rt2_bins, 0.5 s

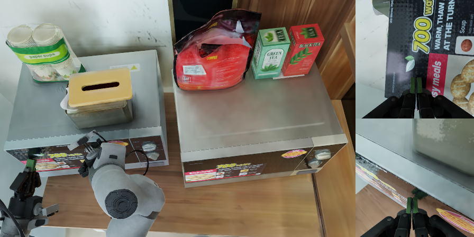R 366 620 243, 26 72 -64, 95 -32 2, 0. L 231 791 210, 86 31 41, 38 15 -91, 0. Camera 236 157 1122, 37 31 -88, 55 -83 -6

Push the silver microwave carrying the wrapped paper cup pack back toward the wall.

0 128 131 126 128 128 128 254 128 130 128 130 128 127 254
